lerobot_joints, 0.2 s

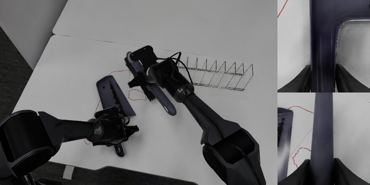R joints 36 132 -115 -6 46 2, 459 60 143, 45 30 -84, 64 -76 7, 29. L joints -47 108 -48 23 34 -96, 242 130 20, 18 12 -98, 50 -87 -1, 30. Camera 13 -5 822, 48 9 -87, 19 -98 0
{"right_j1.pos": 36.3, "right_j2.pos": 132.0, "right_j3.pos": -114.7, "right_j4.pos": -6.2, "right_j5.pos": 45.9, "right_j6.pos": 1.9, "right_grip.pos": 29, "left_j1.pos": -47.2, "left_j2.pos": 107.6, "left_j3.pos": -48.2, "left_j4.pos": 22.8, "left_j5.pos": 34.0, "left_j6.pos": -95.5, "left_grip.pos": 30}

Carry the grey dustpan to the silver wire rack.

{"right_j1.pos": 33.7, "right_j2.pos": 125.7, "right_j3.pos": -107.8, "right_j4.pos": -7.2, "right_j5.pos": 44.9, "right_j6.pos": 4.8, "right_grip.pos": 0, "left_j1.pos": -46.6, "left_j2.pos": 104.7, "left_j3.pos": -46.7, "left_j4.pos": 22.0, "left_j5.pos": 33.2, "left_j6.pos": -94.3, "left_grip.pos": 20}
